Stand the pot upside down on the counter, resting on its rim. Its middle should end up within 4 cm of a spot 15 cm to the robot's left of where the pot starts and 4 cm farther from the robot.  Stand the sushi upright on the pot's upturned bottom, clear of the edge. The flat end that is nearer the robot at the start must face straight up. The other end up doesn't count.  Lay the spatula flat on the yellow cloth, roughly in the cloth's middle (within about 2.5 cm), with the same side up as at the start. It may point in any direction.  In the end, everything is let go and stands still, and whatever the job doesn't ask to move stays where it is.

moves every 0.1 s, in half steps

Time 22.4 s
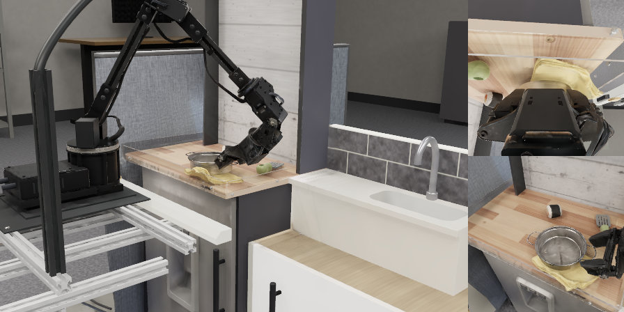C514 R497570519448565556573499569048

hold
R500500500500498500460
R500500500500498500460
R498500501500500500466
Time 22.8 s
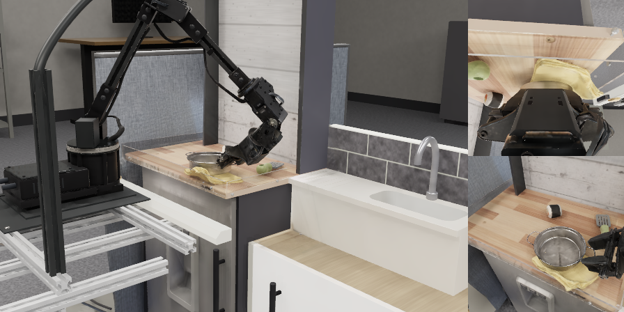C514 R497570519448565556573499569036

R500500500500500500466
R500500500500498500466
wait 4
R500474500493500492490
R500450500486500486490
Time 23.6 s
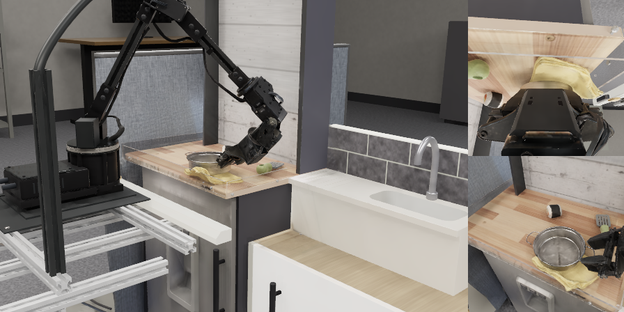C514 R496569519449567554572499569036

R495444510488488479490
R496444517491478471490
R491460521494474472490
R490470523496472474490
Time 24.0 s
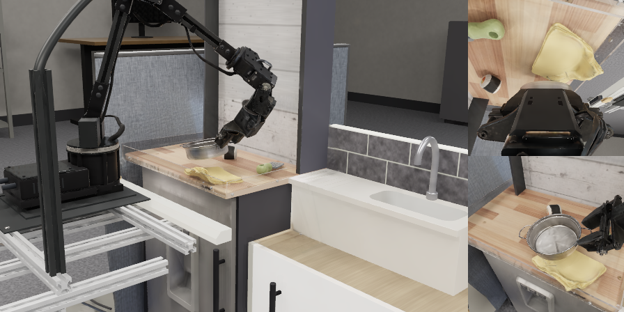C514 R495560523454578542561492579036

R489476521500470477490
R489478521500468477490
R491480521500468477490
R491480521501468476490
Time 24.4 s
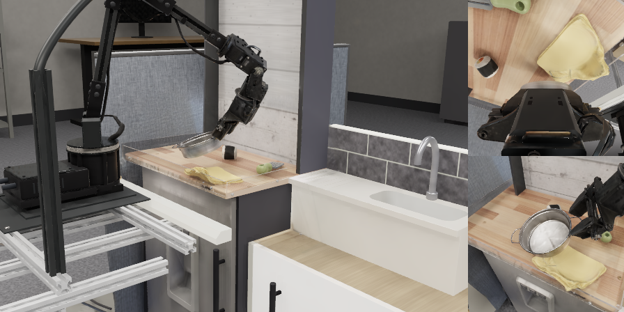C514 R493557526457584533542486590036

R489482521501470476490
R488482519500470478490
R491480521500468478490
R493480520501468476490
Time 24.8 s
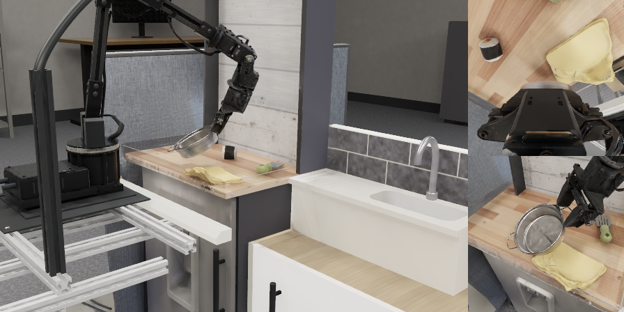C514 R491555531465591523514480597036

R491480521501468476490
R490480519501470476490
R491480521501470476490
R490480519501468476490
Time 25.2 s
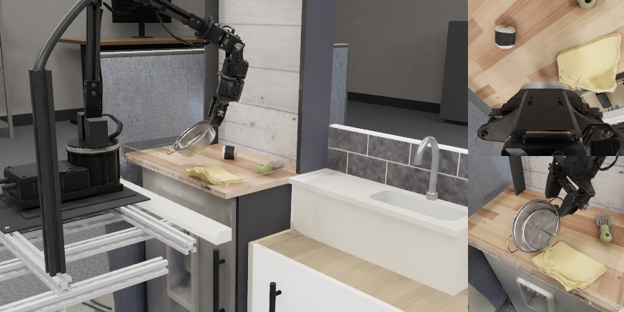C514 R489552535475595517488480597036

R491480521501468476490
R491480521501470476490
R491482521502468478490
R490482523504468477490
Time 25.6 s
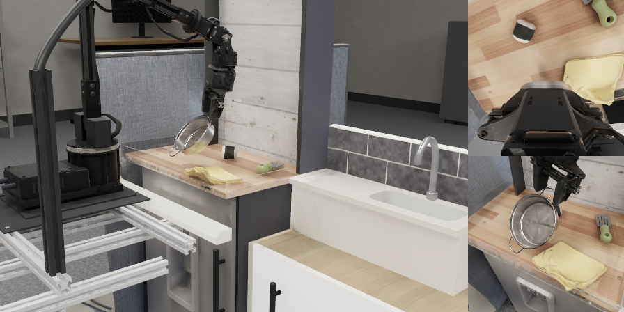C514 R487549540486598513463483591036

R490480523506470476490
R488480524506468476490
R490480523506468476490
R488482524509470477490
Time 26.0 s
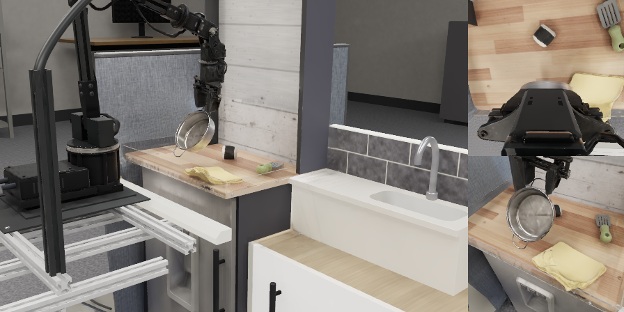C514 R485547545498599515440487579036

R488482526511470479490
R488484524511470479490
R488484526514470480490
R485486527514470480490
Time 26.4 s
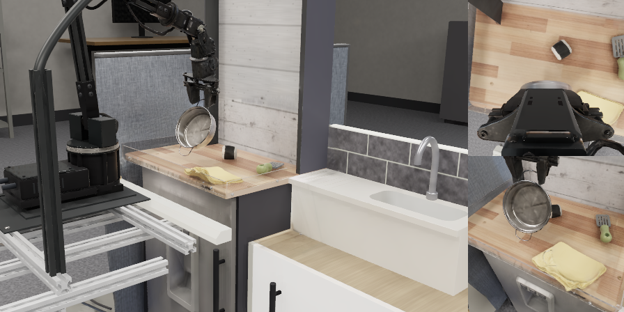C514 R483545549507597522424491564036

R485488527517472483490
R485488527520470484490
R487488527520472486490
R485490527523474487490
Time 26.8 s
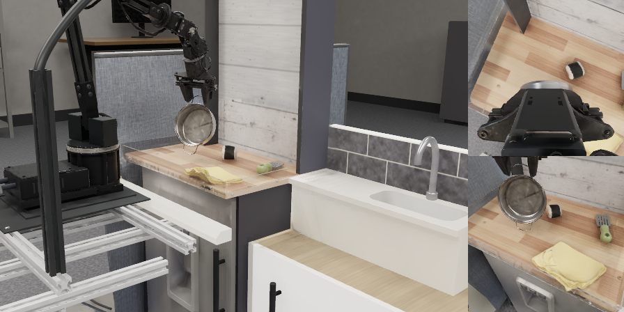C514 R480544556512592537409494542036

R486492525525474488490
R489494521524474491490
R493496522524476491490
R495498521528478489490
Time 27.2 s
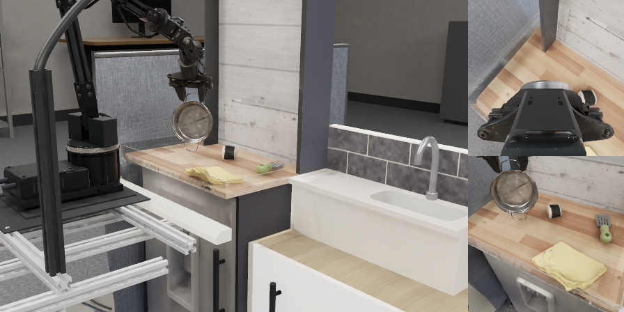C514 R476544563507582556402496518036

R494506519527480492490
R498508516528482494490
R499508515530486495490
R499512513531490497490
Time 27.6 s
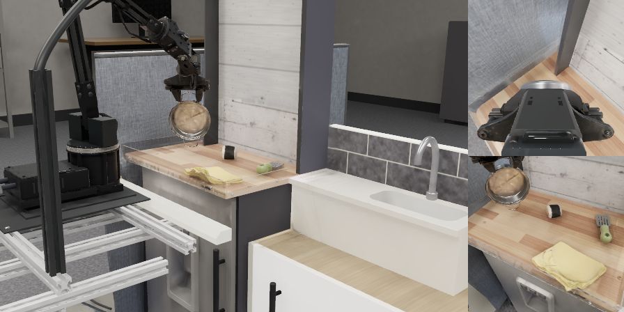C514 R474544568501567575400501501036

R496514512531496497490
R495514510534500500490
R496518506535500502490
R498522501536502504490
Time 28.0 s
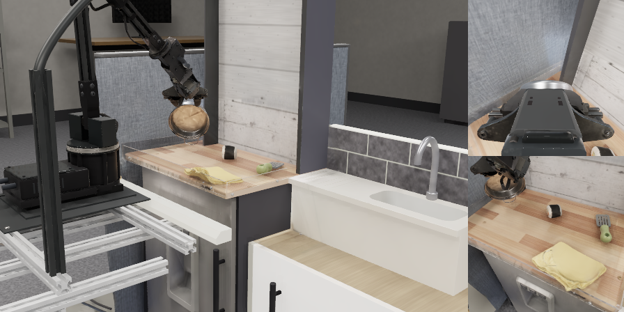C514 R472547571500545589400504498036

R503534473517504504490
R503544447500504504490
R506526459
R504534455489506504490
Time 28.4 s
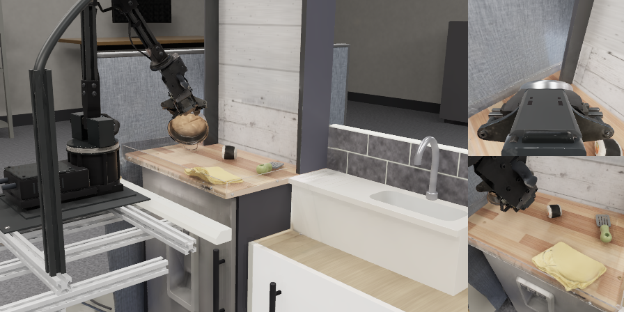C514 R472551566500539592400504498036

R501550442482504505490
R500546451482504505490
R500556455481504505490
R499564458478502504490
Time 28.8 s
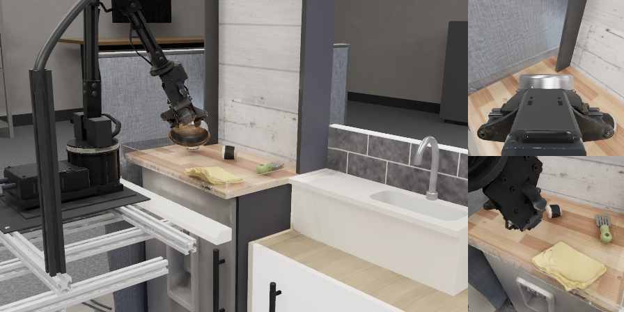C514 R473558558502546589400505499036

R498560460479502506490
R497552469482502505490
R497548475487502505490
R497542482489502504490
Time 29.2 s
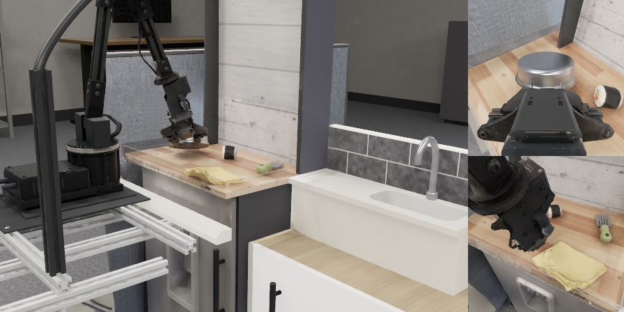C514 R473567553501553585400504499035

R498532484491504504490
R499520487493504503490
R498520490495502504490
R500522489
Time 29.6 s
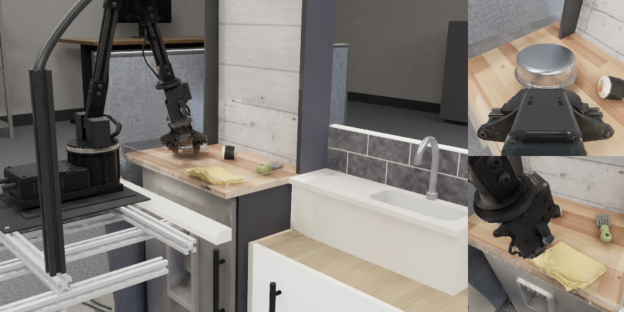C514 R473571552501556583400503499035

R498522490495504504490
R499520492
R500518494
R498512494
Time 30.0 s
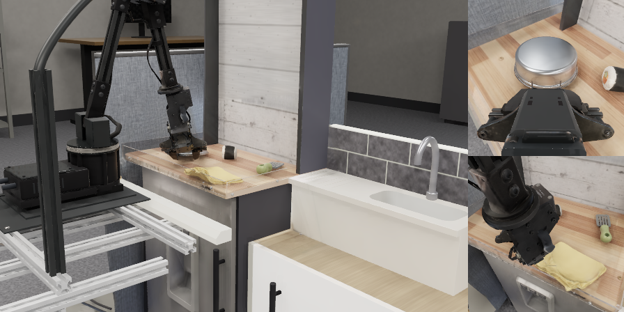C514 R473574552501557582400503499034

R498506494
R499504496
R500504496
R500504494
R498504494
hold
R499502496
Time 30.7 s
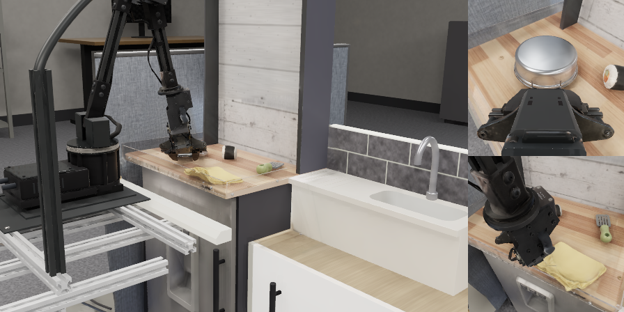C514 R472575551501557582400502499034

hold
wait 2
R502500499500500500514
R500500500500500500509
R502500499500500500506
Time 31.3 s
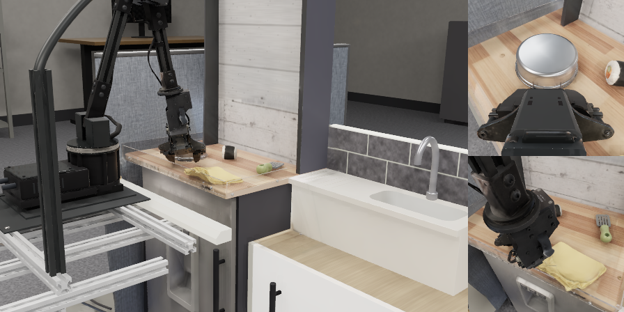C514 R472575551500558582400501500043

R503498501
R503498503
R503498503
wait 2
R502468495
R503438490
